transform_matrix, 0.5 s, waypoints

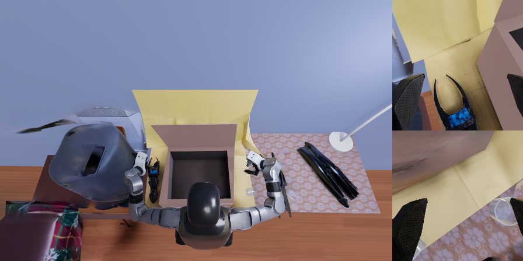R 289 -235 123, 28 49 -83, 86 -51 -1, 78. L 299 282 170, 74 -32 -59, -36 -93 5, 82. Camera -86 12 1219, 47 3 -88, 2 -100 -2
right matrix: 0.424 0.860 0.283 0.289 0.708 -0.510 0.488 -0.235 0.564 -0.006 -0.826 0.123; gripper: 0.078
left matrix: 0.568 -0.360 0.740 0.299 -0.180 -0.932 -0.315 0.282 0.803 0.046 -0.594 0.170; gripper: 0.082

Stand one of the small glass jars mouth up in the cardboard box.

right matrix: 0.100 0.991 0.088 0.274 0.835 -0.131 0.534 -0.244 0.541 0.020 -0.841 0.082; gripper: 0.073
